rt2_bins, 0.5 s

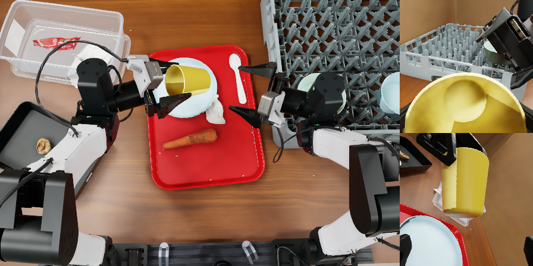R 360 -72 198, 29 96 -3, 70 -19 68, 92. L 373 61 218, 32 -94 -12, -95 -33 0, 75. Camera 43 32 891, 30 -2 -95, -3 -100 1

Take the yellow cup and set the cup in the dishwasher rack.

0 129 130 127 128 130 126 0 128 128 128 128 128 128 65
